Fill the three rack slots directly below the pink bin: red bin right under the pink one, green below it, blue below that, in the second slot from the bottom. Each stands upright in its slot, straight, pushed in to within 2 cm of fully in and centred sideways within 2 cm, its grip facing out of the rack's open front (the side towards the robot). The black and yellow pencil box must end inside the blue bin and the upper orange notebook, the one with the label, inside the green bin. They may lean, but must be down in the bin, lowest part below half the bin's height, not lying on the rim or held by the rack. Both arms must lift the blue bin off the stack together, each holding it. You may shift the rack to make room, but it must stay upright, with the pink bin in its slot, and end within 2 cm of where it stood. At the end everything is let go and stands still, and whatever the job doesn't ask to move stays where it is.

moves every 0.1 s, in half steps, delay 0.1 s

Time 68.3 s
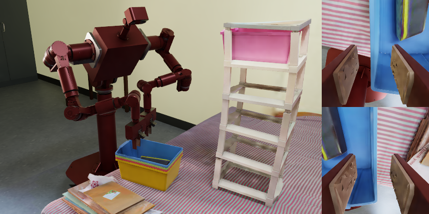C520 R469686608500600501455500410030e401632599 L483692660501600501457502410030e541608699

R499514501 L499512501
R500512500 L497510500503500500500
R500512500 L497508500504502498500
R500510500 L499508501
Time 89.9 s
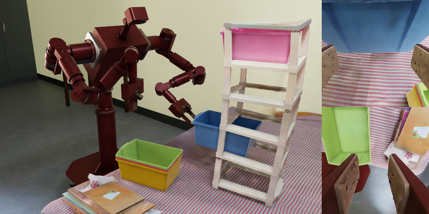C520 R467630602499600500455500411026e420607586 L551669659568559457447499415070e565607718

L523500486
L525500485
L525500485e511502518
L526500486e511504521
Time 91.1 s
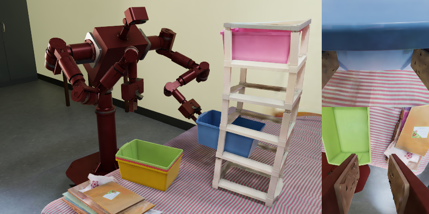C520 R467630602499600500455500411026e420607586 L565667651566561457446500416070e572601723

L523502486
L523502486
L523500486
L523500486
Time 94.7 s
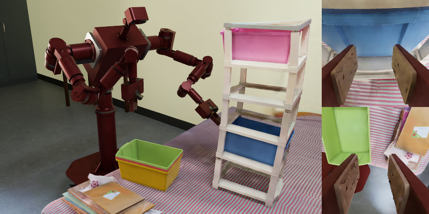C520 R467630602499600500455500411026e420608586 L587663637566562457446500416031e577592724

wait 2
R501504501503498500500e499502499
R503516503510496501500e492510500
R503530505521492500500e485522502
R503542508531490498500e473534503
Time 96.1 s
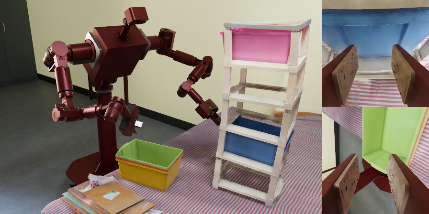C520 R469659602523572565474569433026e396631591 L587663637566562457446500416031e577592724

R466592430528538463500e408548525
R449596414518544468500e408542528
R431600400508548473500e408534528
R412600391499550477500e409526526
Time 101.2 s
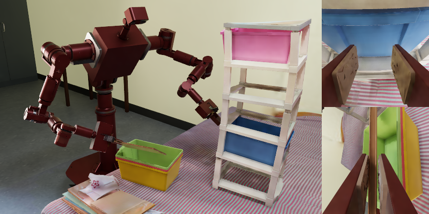C520 R453673602580546539480581446007e348649626 L587663637566562457446500416031e577592724

R531484576500480494494e519502506
R511494529500492497494e507500501
R502498504
hold
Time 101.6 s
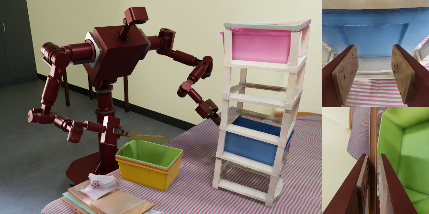C520 R459670616575544549489582444007e352650628 L587663637566562457446500416031e577592724

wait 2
R507516501499504501494e504502514
R522560506493514505494e511504548
R530610514486522509494e517504585
R526638528481524515494e523498606
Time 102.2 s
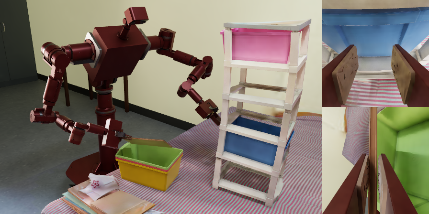C520 R462679616578547541483579441007e353650634 L587663637566562457446500416031e577592724

R515640543480522517494e524492613
R504618549481514518494e522486595
R501572538489506512494e516488560
R499526516496502504494e507494525
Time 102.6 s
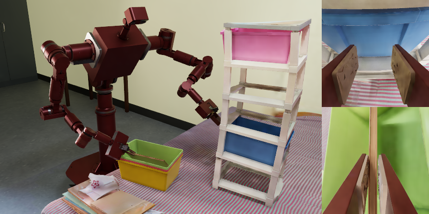C520 R464706624575561524467567434007e357648653 L587663637566562457446500416031e577592724

R501504501
hold
hold
hold
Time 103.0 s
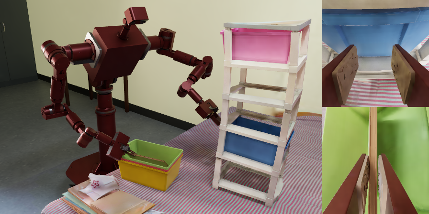C520 R465707625575562523466566433007e358648656 L587663637566562457446500416031e577592724

R499500499500500500514
R499500499500500500514
R500500500500500500505
hold
hold
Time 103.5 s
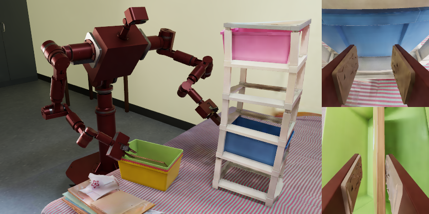C520 R465707625575562523466566433020e358648656 L587663637566562457446500416031e577592724

hold
R484488497
R470476492
R473462492500500500506
R478450494500500500506
R480446495
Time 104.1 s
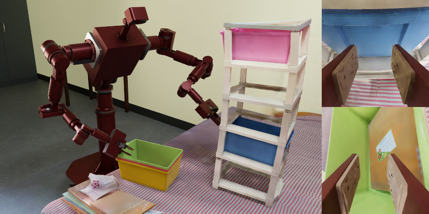C520 R460700623575562523466566433025e354648656 L587663637566562457446500416031e577592724

R481446497
R491470498
R496494499
hold
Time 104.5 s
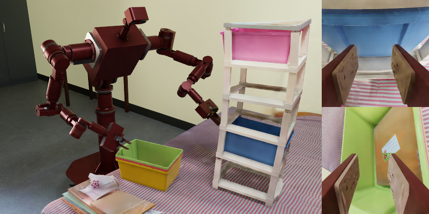C520 R458692623575562523466566433026e351647656 L587663637566562457446500416031e577593724

hold
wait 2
L484512499502500504500e494508495
L438550501508496515500e472530477
L371596505517490529500e439560454
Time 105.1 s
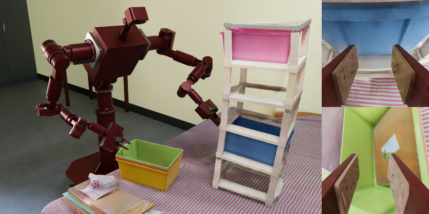C520 R457692623575562523466566433026e351647656 L583667637564566460447500415031e572597721

L308626516526488542500e409580443
L254636537534488552500e385590442
L209624561539488559500e364590451
L194592577543490560500e358580461
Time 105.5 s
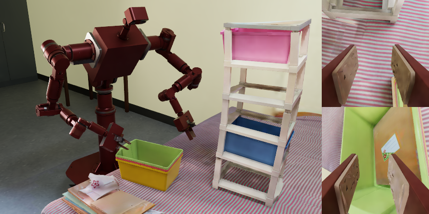C520 R457692623575562523466566433026e351647656 L541691643542589481455502411031e555610712

L213556586541494556500e364562475
L268522576534496546500e392542486
L357504549521498527500e432522492
L444500520508500510500e471508496
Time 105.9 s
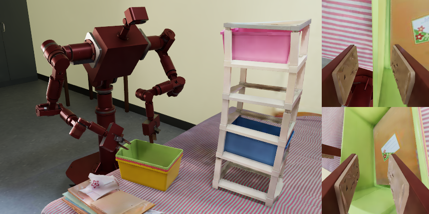C520 R457692623575562523466566433026e351647656 L488702659507599507457510410031e531622706

L489500503
hold
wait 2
R509502505500496503500e508504491
R525508511498484511500e532512461
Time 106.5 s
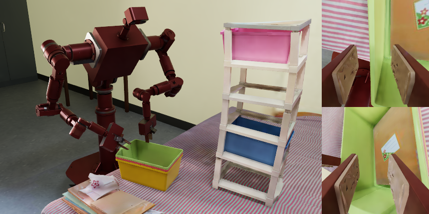C520 R457692623575562523466566433026e352648654 L484702660505599509456510411031e528623706

R539512511494472522500e560520425
R538516497488468532500e575518401
R524516476481472536500e577508397
R512510460478480534500e569500409
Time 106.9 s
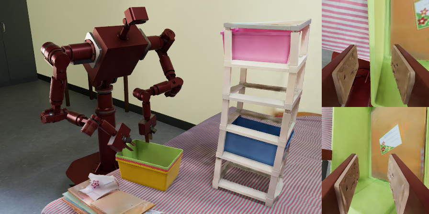C520 R463696624556576532468556423026e363650640 L484702660505599509457510411031e528623706

R505504464486490522500e542496444
R503498481493496507500e520498475
R501498496
hold
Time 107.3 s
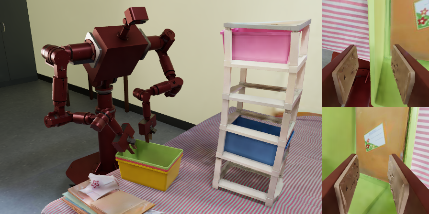C520 R464696618543586528467544417026e372650629 L484702660505599509457510411031e528623706

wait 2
R506504503500498506500e515498492
R517512505497496521500e549492472
R525516499488496537500e585480450
R526510480474496547500e604466438
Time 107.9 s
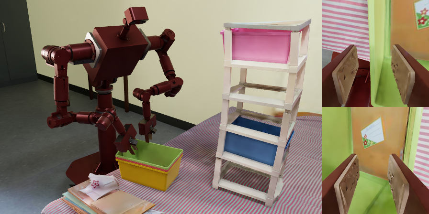C520 R466699619532591527463538415026e378648625 L484702660505599509457510411031e528623706

R519498452463498547500e606456436
R512486436458500538500e589454446
R507482447469500523500e555468466
R506488476488500508500e522486487
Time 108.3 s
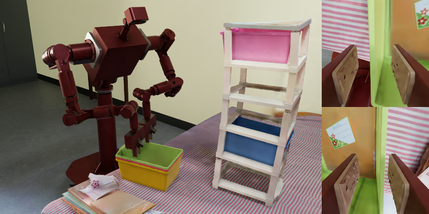C520 R469699610502600503456504410026e397641614 L484702660505599509457510411031e528623706

R501498496
hold
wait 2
R500508500 L501512501
R500516500 L501524501
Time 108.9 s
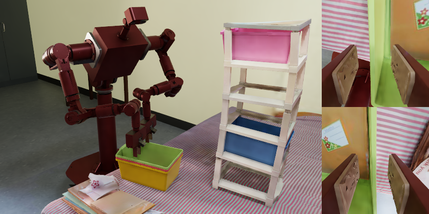C520 R469698608500600500456500410026e400639612 L484702660505599509457510410031e528623706

R500518500 L500526503
R500518500 L500526503
R500518500 L500528503
R500512500 L501520501
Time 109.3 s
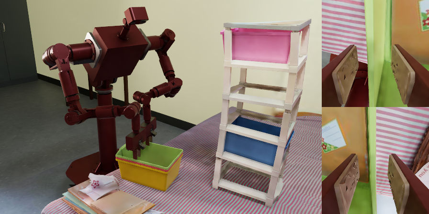C520 R469702608500600500455500411026e399640613 L484708660505599509457511410031e527624707

R500512500 L501518501
R500518500 L501524501
R501520501 L500528503
R500518500 L500528503e496498496
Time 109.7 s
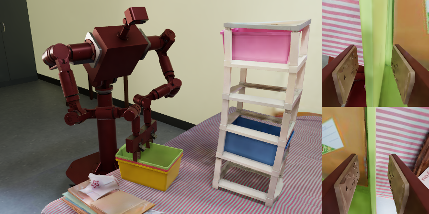C520 R469705608500600500455500411026e399640613 L485712661505599509457511410031e526625708

R500518500 L501528501e496498496
R500512500 L503518500
R500504500500500500474 L500506500501500501479
R501498501500500500474 L500498500501500501479
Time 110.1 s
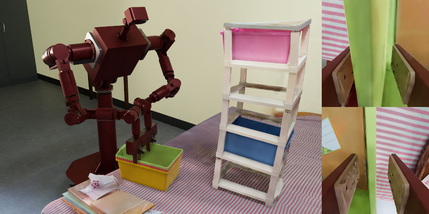C520 R469708608499600500456500410017e398640614 L485717661505599509457511410024e525626708

R501496499500500500494 L499496501500500500492
R501496499500500500494 L501496501500500500493
R504486498500500500494 L504486498500500500493
R507476495 L505476497
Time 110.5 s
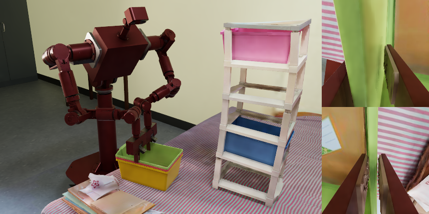C520 R469707608499600500456500410008e399640614 L485716661504599509457510410016e526625708

R510458495 L510460495
R508446497 L510448495
R505442497 L505442494488500505484
R503440500 L500440494477500511490
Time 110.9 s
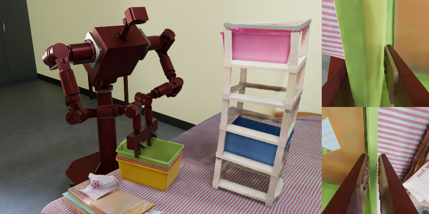C520 R470698607499600500456500410008e401638612 L486707660503600508456508410015e531623707

R503438500 L501440496475500513486
R503438500 L500440494475500513489e561496534
R503440500 L500440494472500513490e554498535
R501440499 L501440493472500513492
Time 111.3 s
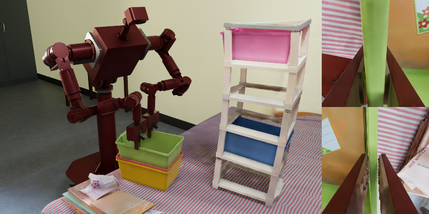C520 R470685607499600500456500410008e404636610 L485694659494599489457488411008e543624714

R501438499 L500438494472500513493
R500438500 L500438494472500513492
R501440501499500499519 L500442497485500508492
R501444499500500500519 L500446500
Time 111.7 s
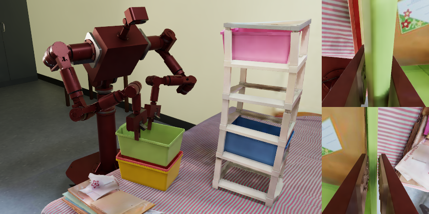C520 R471672608500600500456500410014e408633608 L485681658486595471459468415009e551624722

R500456497500500500507 L500462497
R500466497 L500480497
R500472497 L500486500e490508502
R500472497 L500486500e487510502
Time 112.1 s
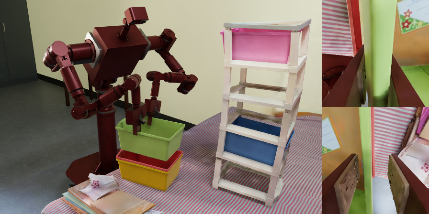C520 R470664607499600500456500410026e412630606 L486674657485594470459467415009e552622721

R498472496 L497486500
R498472496 L499486499
R500472497 L500486500
R500472497 L500486500
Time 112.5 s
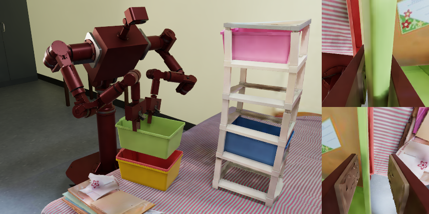C520 R470658606499600500456500410026e414628604 L485671658485594470459467415009e551623721

R500484497e502488483 L499490499
R492452482e509474466 L499472499e488504495
R484414467 L500452500e486500485
R490442478 L499468499
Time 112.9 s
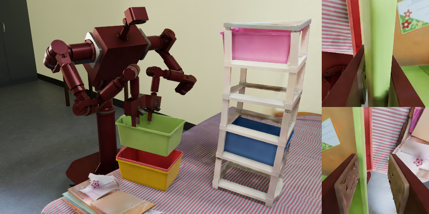C520 R469649604499600500456500410026e416624600 L486666658485594470460467415009e550623720

R500484494 L499492499
hold
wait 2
L516498501e507498504
L556492507505500497492e531490517
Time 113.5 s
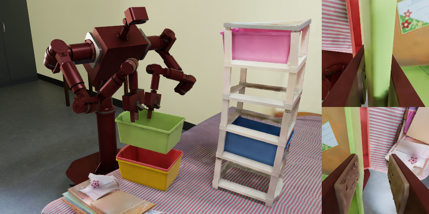C520 R468644602500600500455500411026e418621598 L486664658485594470459467415009e551622719

L604482516510498495492e556482534
L643464526510498498492e577472555
L662448541508500500492e587464573
L673428553506502500492e591454587
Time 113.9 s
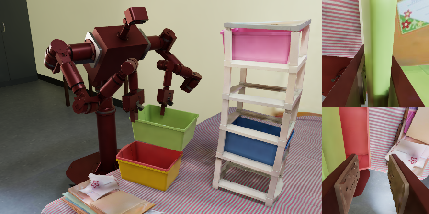C520 R468644602500600500455500410026e418621598 L509658662487596476458473413009e562618728

L666412563500506500492e584448595
L647402573496508502492e573446598
L623400576492510500492e557448595
L596410570490510499492e543456584
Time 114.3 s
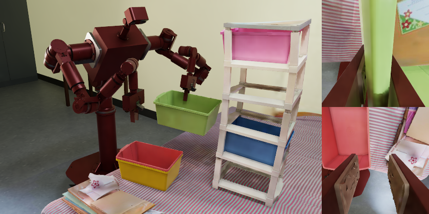C520 R468644602500600500455500410026e418621598 L542639676485596476453472416009e579608747

L567430557491508498492e528466565
L539456535494504497492e515480540
L513484512e505492515
L501498501
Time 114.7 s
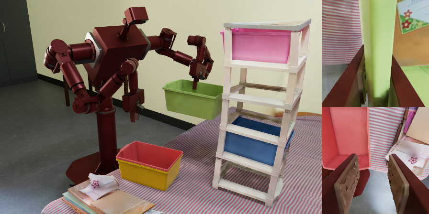C520 R468644602500600500455500410026e418621598 L554627686485595472449468420009e584601759

hold
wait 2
L511504497
L521508492503500497492
L514506494
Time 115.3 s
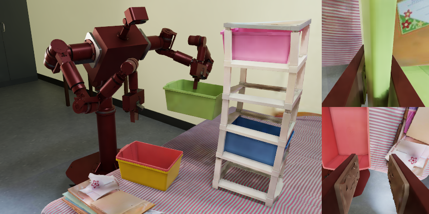C520 R468644602500600500455500410026e418621598 L556627686485595473448469420009e584601759

L512500492
L518500489
L519500488
L515500489
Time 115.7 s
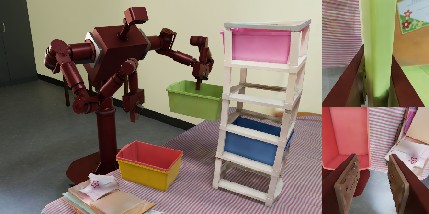C520 R468644602500600500455500410026e418621598 L559628684486595473448470420009e585601758

L510494492e497506489
L508490494e498504487
L508494494
L511498494
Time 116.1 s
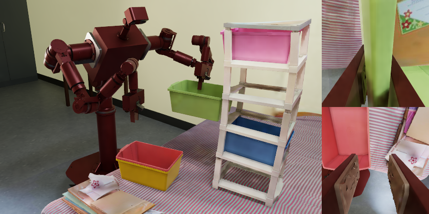C520 R468644602500600500455500410026e418621598 L561627682486595473448470420009e584601756

L511500494
L508500494
L508500494
L508500494
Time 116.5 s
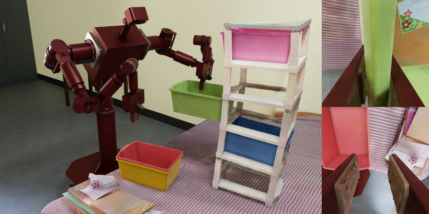C520 R468644602500600500455500410026e418621598 L564626681486595473448470420009e585600756

L507500495
L505500497
L505500497
L504500496
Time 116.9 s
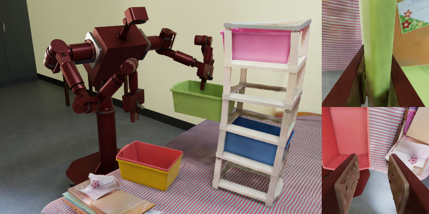C520 R468644602500600500455500410026e418621598 L565627680486595473448470420009e585600755

L504500496
L504500498
L504500498
L504500496
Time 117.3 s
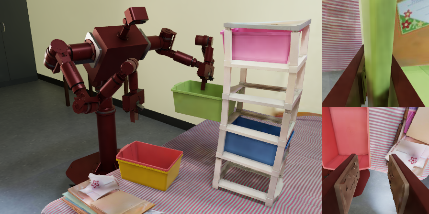C520 R468644602500600500455500410026e418621598 L566627680486595473448470420009e585600755

L504500496
L503500497
L504500498e495508493
L504500498e495508493
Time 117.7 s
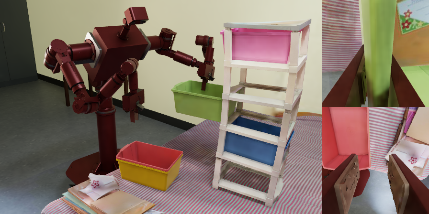C520 R468644602500600500455500410026e418621598 L567627679486595473448470420009e585600755

L503500497
L501498499
L500496500
hold
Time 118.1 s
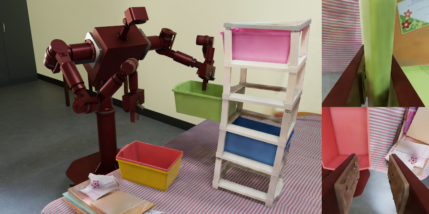C520 R468644602500600500455500410026e418621598 L567626679486595473449470420009e584600754

hold
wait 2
L510500492
L521500486500500503492
L523498486
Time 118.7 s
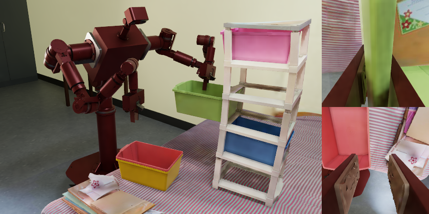C520 R468644602500600500455500410026e418621598 L569626678485595474448470420009e584600753

L523500486
L523500483501500501492
L523498483
L523498486
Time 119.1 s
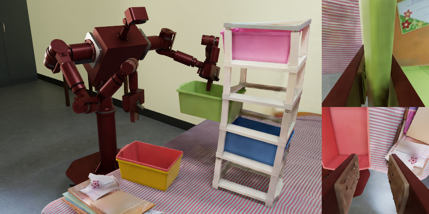C520 R468644602500600500455500410026e418621598 L574626675484595474449470419009e585598751

L521498486
L521500486
L525500485
L525500485501498501492
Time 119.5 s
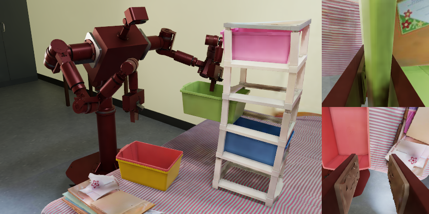C520 R468644602500600500455500410026e418621598 L579626672484595474449470419009e585597749

L522500485
L522500485
L523500486
L523502486
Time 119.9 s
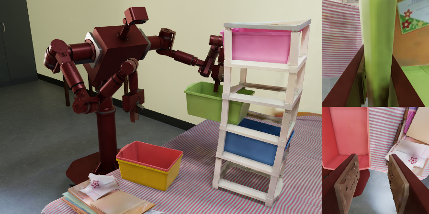C520 R468644602500600500455500410026e418621598 L584626668484595475450470419009e585595746

L525502485
L514500491
L512498489
L521500486
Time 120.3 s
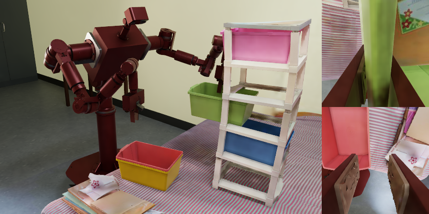C520 R468644602500600500455500410026e418621598 L588626666484595475450470419009e585593744

L522500485
L522500485
L523500483
L523500486
